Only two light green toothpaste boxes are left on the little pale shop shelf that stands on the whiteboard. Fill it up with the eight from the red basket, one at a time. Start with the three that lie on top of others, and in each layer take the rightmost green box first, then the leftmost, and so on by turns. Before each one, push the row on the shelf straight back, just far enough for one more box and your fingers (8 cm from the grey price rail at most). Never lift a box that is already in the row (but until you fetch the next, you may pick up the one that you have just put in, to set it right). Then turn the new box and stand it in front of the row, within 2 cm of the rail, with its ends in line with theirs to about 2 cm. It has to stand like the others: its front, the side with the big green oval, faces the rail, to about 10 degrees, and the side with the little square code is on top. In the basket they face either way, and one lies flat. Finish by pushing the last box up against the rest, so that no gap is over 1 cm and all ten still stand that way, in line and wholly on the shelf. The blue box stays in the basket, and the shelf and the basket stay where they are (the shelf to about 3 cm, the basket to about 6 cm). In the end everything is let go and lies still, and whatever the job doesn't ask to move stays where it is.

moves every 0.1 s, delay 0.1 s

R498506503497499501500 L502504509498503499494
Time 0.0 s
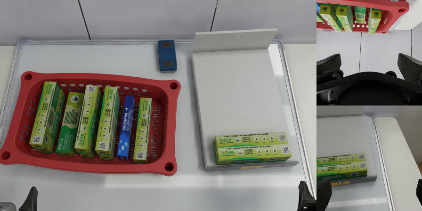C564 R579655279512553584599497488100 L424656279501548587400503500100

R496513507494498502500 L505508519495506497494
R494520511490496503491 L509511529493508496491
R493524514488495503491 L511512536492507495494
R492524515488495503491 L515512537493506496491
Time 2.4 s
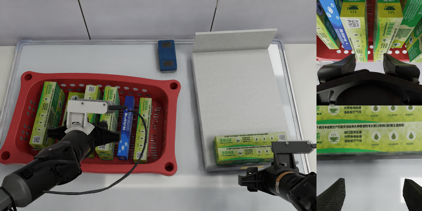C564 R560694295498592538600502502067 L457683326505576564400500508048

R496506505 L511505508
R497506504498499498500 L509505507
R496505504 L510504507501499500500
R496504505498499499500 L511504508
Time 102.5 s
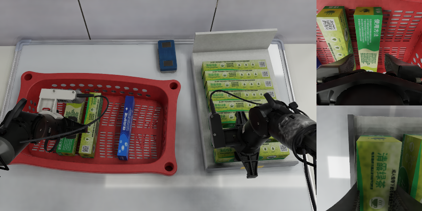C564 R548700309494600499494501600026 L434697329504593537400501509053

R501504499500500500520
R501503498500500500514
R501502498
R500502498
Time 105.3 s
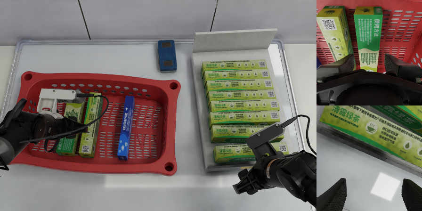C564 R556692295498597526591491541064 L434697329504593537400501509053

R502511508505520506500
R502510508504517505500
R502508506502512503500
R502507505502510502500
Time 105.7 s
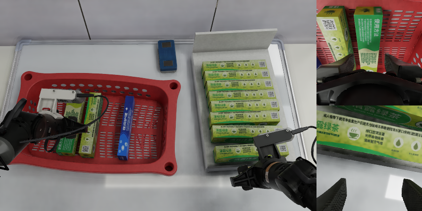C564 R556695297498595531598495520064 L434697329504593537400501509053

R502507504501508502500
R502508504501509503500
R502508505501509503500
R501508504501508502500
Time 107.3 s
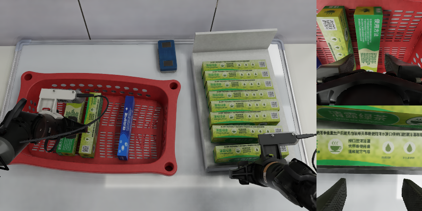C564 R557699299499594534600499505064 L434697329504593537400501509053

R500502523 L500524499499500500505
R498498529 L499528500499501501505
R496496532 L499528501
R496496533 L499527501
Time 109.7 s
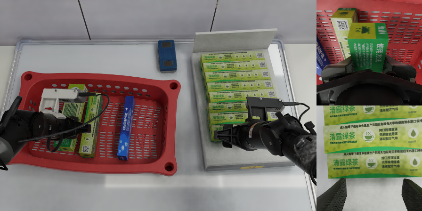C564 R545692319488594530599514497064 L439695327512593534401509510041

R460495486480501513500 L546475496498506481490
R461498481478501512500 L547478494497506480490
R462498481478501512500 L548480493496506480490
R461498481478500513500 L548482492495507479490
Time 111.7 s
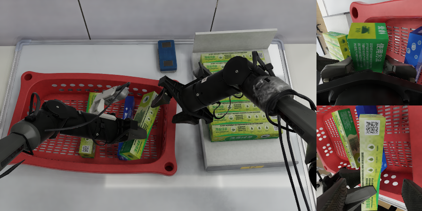C564 R499675329435576499572562469065 L487688318575565507434574512041

R492507476490494502500 L512487496501504494490
R495507476491494501500 L510488495501504495490
R497507476491494501500 L508488495501504496490
R498507476491494500500 L507488496501504496490
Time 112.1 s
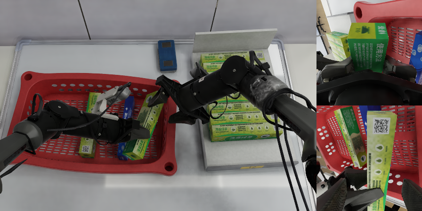C564 R497675329433574498571563467065 L488687318577563507436576513041

R498507476492494500500 L507488496501504496490
R499508476491494500500 L507488496501503496490
R499507479492495500500 L506489498502503497490
R500506484494496500500 L504491500502502498490
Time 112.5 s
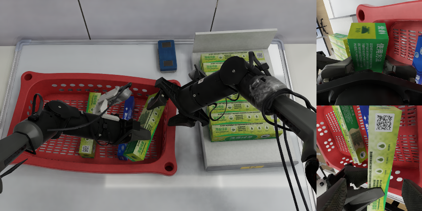C564 R497675326433574494571562467065 L489687317578562505438577513041

R500504491497498500500 L502493501
R500502496 L501495501
L500497500
L500498500
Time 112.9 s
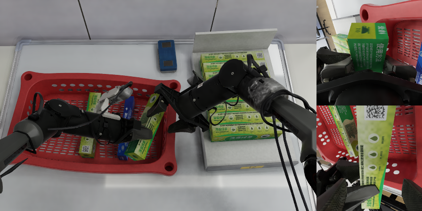C564 R497676323433573489572561466065 L490685317579561504439578515041

hold
hold
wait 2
R496504505
R492509510500499501500
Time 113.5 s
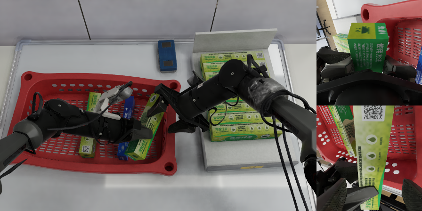C564 R497676323433573489572561466065 L490685317579561505439578515041

R486514509
R483515507
R484512504
R486509505
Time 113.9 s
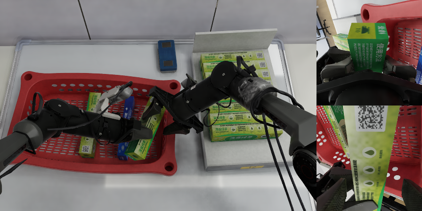C564 R493682323433573486572560466065 L490685317579561505439578515041

R490505506
R493503505
R496501506502501500460
R498499506502501500460
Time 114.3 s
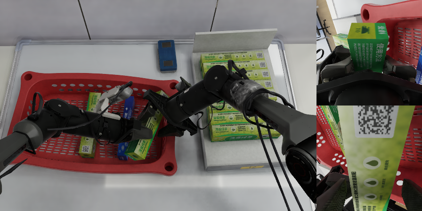C564 R490684323433573487572560467058 L490685317579561505439578515041

R499498506502501500460
R500500505502501500479
R501500505502501500483
R501500505501501500485
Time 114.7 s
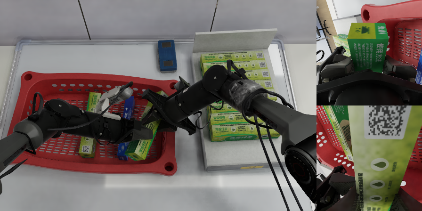C564 R489684323432573487572561467026 L490685317579561504439578515041

R501500504501501500485
R501500504501501500485
R501500503 L499500501500499500525
R500500503 L499500501500499500525
R500500502 L499500501500499500520
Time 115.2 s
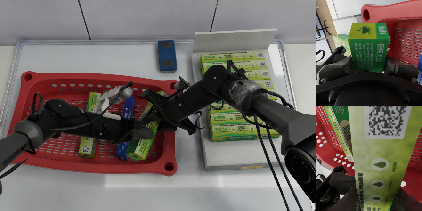C564 R489684324433573488572561467026 L490684317579561505440578516054

R500498500 L499502500
R500496498 L499503500
R499496498 L499503500
R499497498 L500503500
R499497498 L490495499
R499497498 L480488498
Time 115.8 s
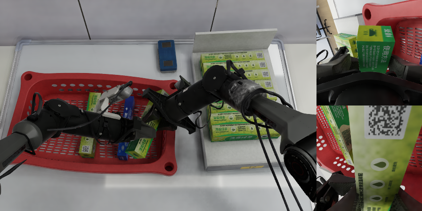C564 R490685325433573489572561467026 L490684317580560505440578516065

R505492496500502499490 L472487498500499504500
R511488495500505497490 L469490495501499508500
R521484491498510494490 L470500497503497515500
R529485489496514492490 L472508499504495519500
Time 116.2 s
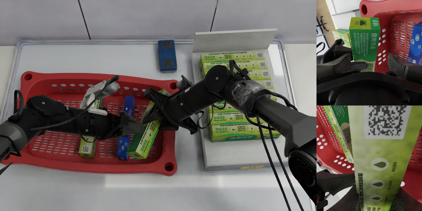C564 R491682323433574490572560466026 L482679318577563509436575516065

R535489488494518491490 L472514502506493522500
R539492489493520491490 L472516505507492523500
R541495489492521490490 L471518505507493523500
R541497489492521490490 L469519505507493523500
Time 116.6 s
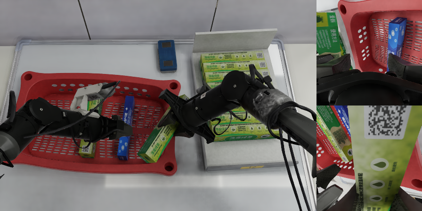C564 R502677318439579495570550450026 L474682319561578517421558516065

R541499489492522490490 L468519506508492523500
R542501488492521491490 L467519507509492522500
R542503487492521491490 L467519508510492522500
R542504486491520491490 L467518508511493521500
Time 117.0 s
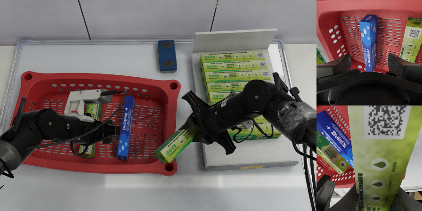C564 R515676315447585501561539431026 L464688320538588527408536513065

R541506484491520492490 L468517508511494521500
R541507483491520492490 L469515508511495520500
R540510482491520493490 L473515509509496517500
R540511482490520493490 L477516509508497515500
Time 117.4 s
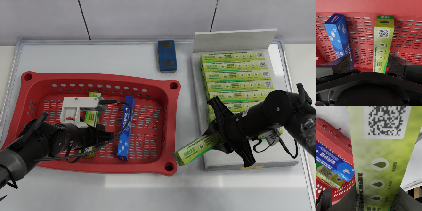C564 R528677311455589504547527416026 L453694322515591538401512509065

R540514485489520493490 L487511507506498509500
R540517487489520493490 L495508503503500505500
R539520494489520493490 L500505501
R537521499490518493490 L503504501
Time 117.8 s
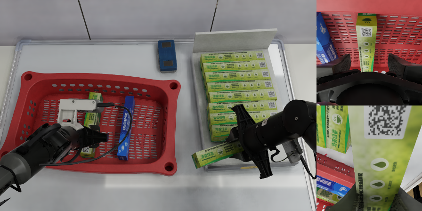C564 R540680307462593503530515406026 L448696324504590544400502506065

R526516501493513494490 L503505500
R522517503493510495490 L503504500
R520518504493508495490 L502503500
R519519505493508496490 L501502500
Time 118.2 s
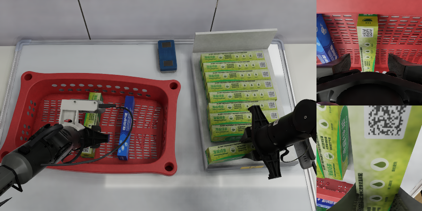C564 R549684308467595502516508402026 L448696324504590544400501507065

R516516505494506496490
R513513506496505497490
R511511507497504497490
R509511506498504498490
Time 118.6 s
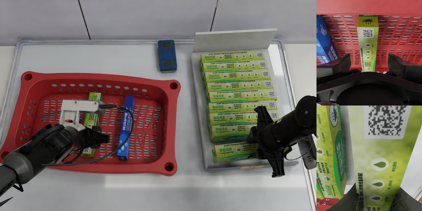C564 R553688309470595498511501401026 L448697324504590544400501508065

R509511506499504498490
R509511506499504498490
R509511506498503497490
R507511504498502498490
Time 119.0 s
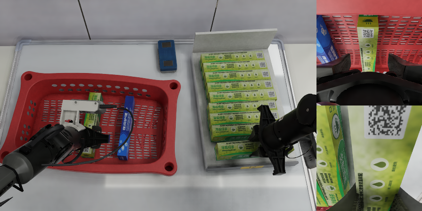C564 R555690310471596498508500400026 L448697324504590544400501508065

R505508504
R504506503
R503505503
R503505503
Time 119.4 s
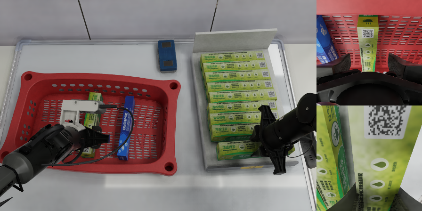C564 R556691310471596497507499400026 L448697324504590544400501508065

R503505502
R502504502
R501502501
hold
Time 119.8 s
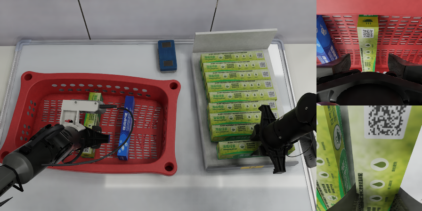C564 R557692311472596497506499400026 L448697324504590544400501508065

hold
hold
R498509500
R496519501500501501490
R496523500
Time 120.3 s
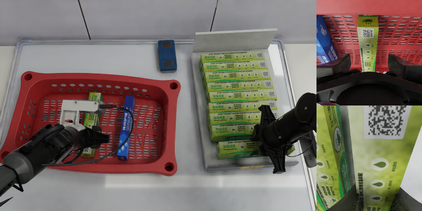C564 R557694312473596497506498400026 L448697324504590544400501508065

R497522498
R497515498
R497510497
R497506497499499501525
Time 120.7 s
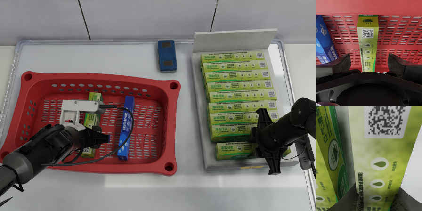C564 R557699312472596498505499400026 L448697324504590544400501508065

R498505495498499501525
R498505495498499501517
R498503495
R498503495
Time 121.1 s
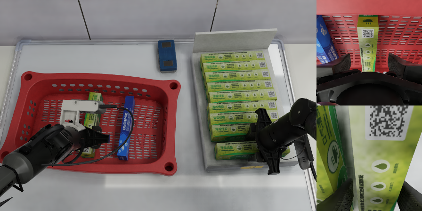C564 R557700313472596498505499400049 L448697324504590544400501508065

R498502496
R499502497
R499490498
R500478498
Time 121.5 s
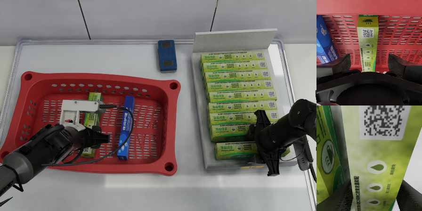C564 R556700312472596497506498400049 L448697324504590544400501508065

R500467498501498499500
R501460498502497498500
R502469495505490496500
R502479492507484494500
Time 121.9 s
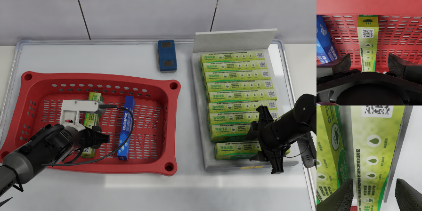C564 R556692311472596497508499400049 L448697324504590544400501508065

R502487491508479493500
R502491491509477492500
R503493489509477492500
R503494490509477492500
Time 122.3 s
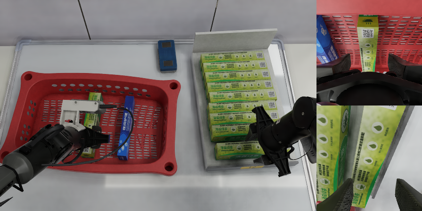C564 R555689308478598499529506404049 L448697324504590544400501508065

R504495491510477492505
R504496492510477492505
R503496493511477492505
R503496493511477492500
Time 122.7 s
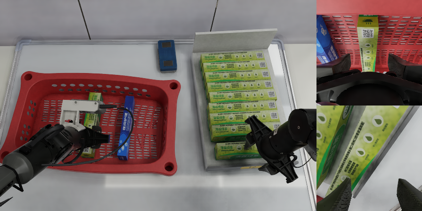C564 R556688304485599502552510415054 L448697324504590544400501508065

R503496493511477492505
R503497493511477492500
R503498493511477493500
R503498494511477493500
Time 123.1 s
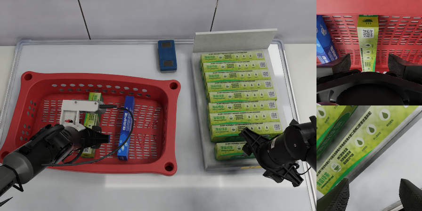C564 R556689300491599508572512432058 L448697324504590544400501508065

R503499495511476493505
R502499496511476493505 L500499501
R502502498511477492505 L500498501500500500495
R502504500511477492500 L500498501500500501495
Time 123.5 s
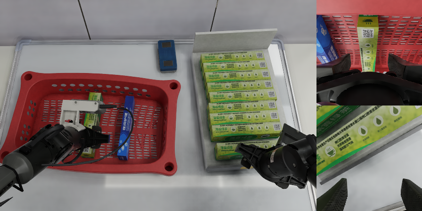C564 R556690297494599515588512454063 L448697324504590544400501508064

R502506504511477492500 L500498501500499501494
R501508507511477492500
R500509510511479493500 L499499501
R500508511510481494500
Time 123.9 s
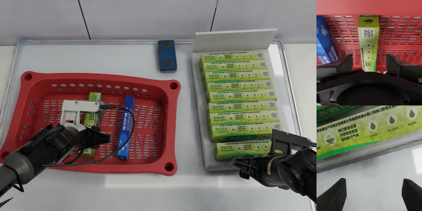C564 R557694296498598522597507477065 L449697323504590544400501508058

R500507510508484494500
R500505508506489495500 L500499501
R500505507505491496500 L500500501
R500505507505491497500
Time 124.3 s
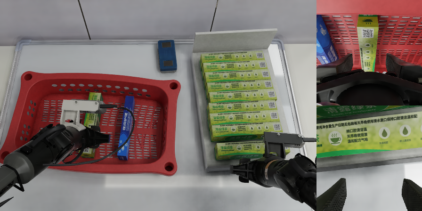C564 R557697298499596529600503493065 L448697324503590544400500507058

R499506508505491497500
R499506508505490497500 L501501500
R499503507504493497500
R499500505503495498500
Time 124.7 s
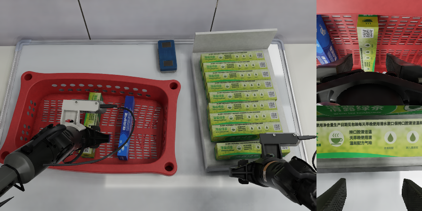C564 R557699299500595532600500501065 L448697324503590544400500507058

R499499504
R499499503
R499499503
R499498503
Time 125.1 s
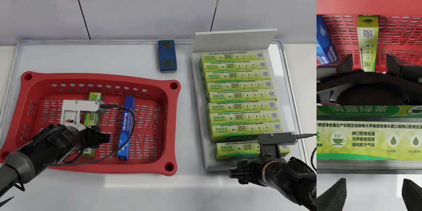C564 R557699299500594533600499504065 L448697324503590544400500507058

R500499502
hold
hold
hold
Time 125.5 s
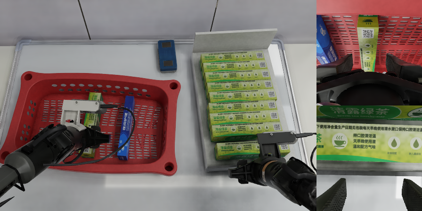C564 R557699300500594534600498505065 L448697324503590543400500507058

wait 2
R501501509 L500510501
R502502518 L500520501
R501501528 L499529499
R498498534 L498533498
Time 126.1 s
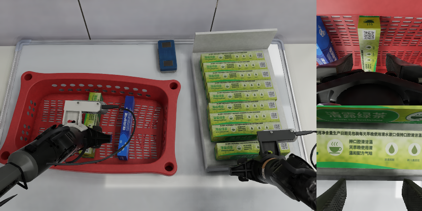C564 R558700302501594533600498505065 L449700325503590544400500507058

R496497536 L498528498
R496497537 L499522498
R496497534 L498514498
R496496533502500502500 L498510498
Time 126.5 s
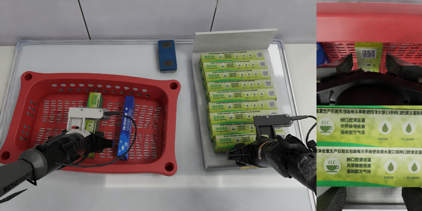C564 R558701311501595530600497505065 L449708324503590544400500507058

R495492529505500503500 L498506498499500500460
R495491524506500503500 L497504497499500500460
R495490520506500503500 L497503497499500500467
R495490519506500503500 L496502497499500501483
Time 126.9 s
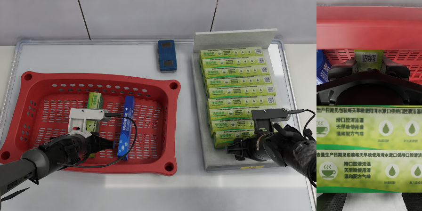C564 R558702314502596528600497505065 L449710325504589545400501508027

R495490518507500503500 L496502497499500501485
R495490518507500503500 L496502497499500500485
R495490517506500503500 L497502497499500500485
R495491514506500502500 L498494497
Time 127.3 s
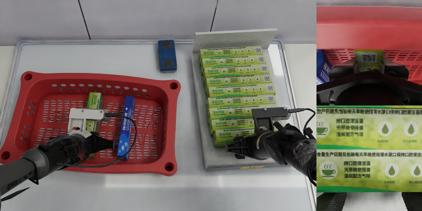C564 R558702315501596529600497505065 L449710325504589545400501508026

R496493510504500502500 L498486497
R498493495 L498473498
R500492480 L498462500
R501480478 L505453504503499499490
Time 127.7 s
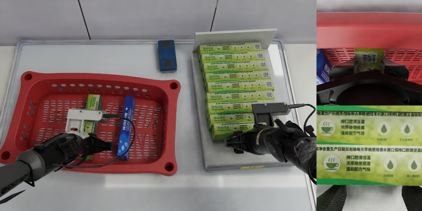C564 R557700318499594533600499505065 L448707322503591542400500509026

R502471479 L511449506505500498490
R499473489494501499500 L519450506507500498490
R495479498491503499500 L525453506509501498490
R489492504488505500500 L533460506510501499490
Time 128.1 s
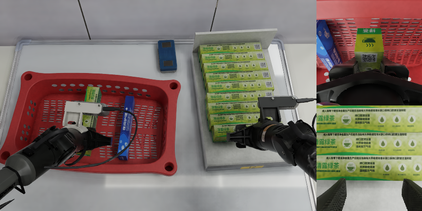C564 R555687321496591541600503503065 L451695322503590544400499510026

R484503506485507500500 L537466507511500501490
R479510505484507501500 L540476506510501503490
R476512504484508501500 L541486506508501505490
R473510501486507501500 L542493504506501505490
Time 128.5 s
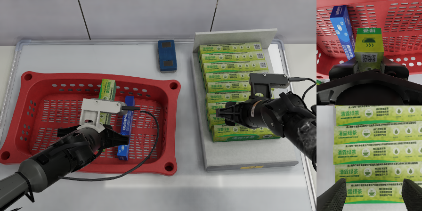C564 R547681331494592539600508498065 L462688323503586551401495513026

R472509499486506500500 L542494503506500505490
R470506495487505500500 L542492503507500504490
R469506493488504500500 L543490504509500503490
R469505490489503499500 L543491504510500503490
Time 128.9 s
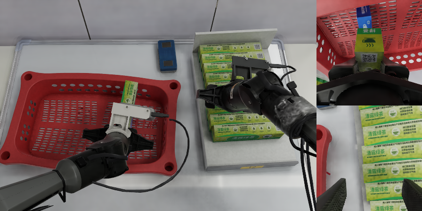C564 R535678339490592537599513493065 L476690322499584554402488516027

R468506489489503499500 L542491503511500503490
R468506487489503498500 L538492502511500503490
R468507487489503498500 L536491502511500502490
R468508486490503498500 L523489504509499501490
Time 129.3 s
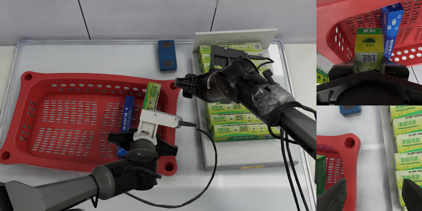C564 R521674342486592537598519491065 L489691321497579561403482518027

R470509485490503497500 L512488505507498499490
R483512483490502495500 L504487506505497499490
R488514482491502494500 L502487506504497498490
R491514482492502494500 L502487505504497499490
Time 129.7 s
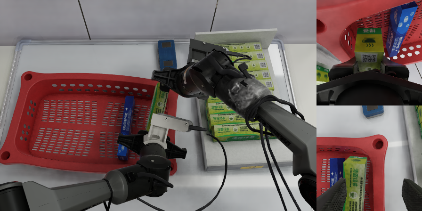C564 R508671344482591537597523488065 L493692321496577564404480518027

R490514483492502494500 L503487505504498498490
R493515483492501494500 L502489504503498499490
R497516483492501493500 L502493503
R500518483492501492500 L501496501
